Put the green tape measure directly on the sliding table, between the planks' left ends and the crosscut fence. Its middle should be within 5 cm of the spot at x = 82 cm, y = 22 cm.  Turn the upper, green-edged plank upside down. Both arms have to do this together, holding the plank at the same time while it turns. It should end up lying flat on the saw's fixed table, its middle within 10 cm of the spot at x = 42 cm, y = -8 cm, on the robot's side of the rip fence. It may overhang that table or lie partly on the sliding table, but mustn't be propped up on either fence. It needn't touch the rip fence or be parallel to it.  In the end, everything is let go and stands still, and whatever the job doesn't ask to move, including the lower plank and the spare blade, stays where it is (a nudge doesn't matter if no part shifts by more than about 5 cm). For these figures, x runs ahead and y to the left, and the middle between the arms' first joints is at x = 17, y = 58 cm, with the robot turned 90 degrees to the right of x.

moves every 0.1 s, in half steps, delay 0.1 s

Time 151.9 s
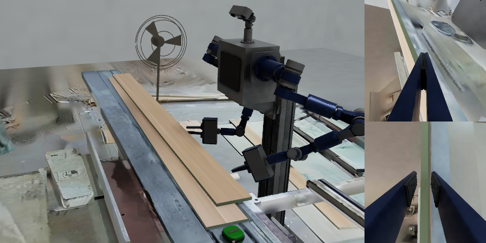C520 R503707791401502517502600500035e605641797 L556707659428550548541586472010e669628601

R483500555502500501508 L490500524504504505533
R477500573 L485498533506504506514
R467500597 L482496545508506507500
R463500615503500499500 L477496554510508511500
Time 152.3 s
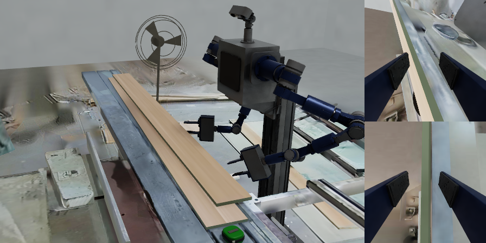C520 R499707805401501517501600500053e605642804 L554707665429547552538588473053e666632602

R462498622 L476498556510508511500
R461498619 L476496556510508511500
R460498621504500500500 L475496557510508511500
R460498621e470508585 L475496557509508508500
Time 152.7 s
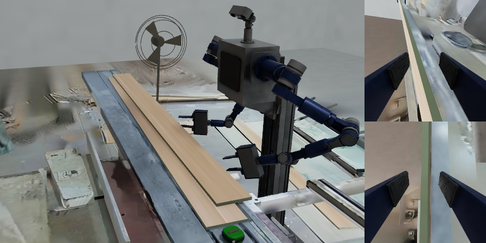C520 R490706831402501517501600502053e602644819 L549707677429537560530593478053e661641605

R458498620e466506587 L476496556511508509500
R458500620502500501500 L476496556510508511500
R459498622 L475496557508506510500
R458498620503502499500 L475496557510504511500
